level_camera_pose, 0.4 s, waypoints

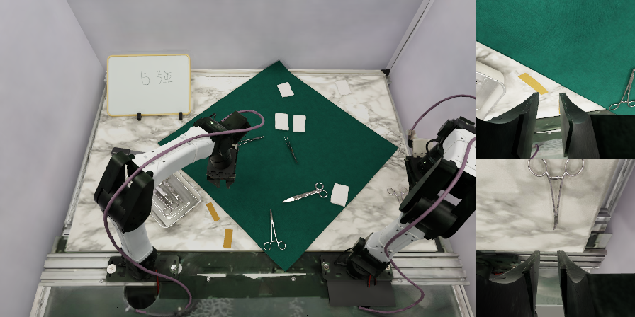R 527 845 365, -2 100 -2, 100 2 3, 23. L -36 854 403, 8 99 12, 99 -7 -14, 27. Camera 946, 1 87 49, 100 -1 0
R632711341498600498600502503023 L491713351508599512599493486027

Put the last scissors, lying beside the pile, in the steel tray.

R631709340499600498600501503022 L524714351526595520576493435027
